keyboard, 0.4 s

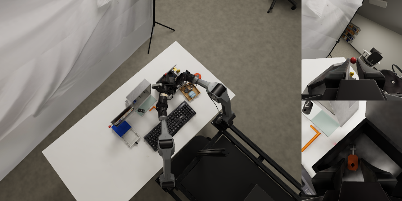R 129 1369 511, -45 89 -4, 3 6 100, 39. L 94 1174 518, 15 1 99, 79 -60 -11, 17. Camera 1434, -1 96 28, 100 1 0

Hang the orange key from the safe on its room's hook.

R> a1 f1 x1 L> x2
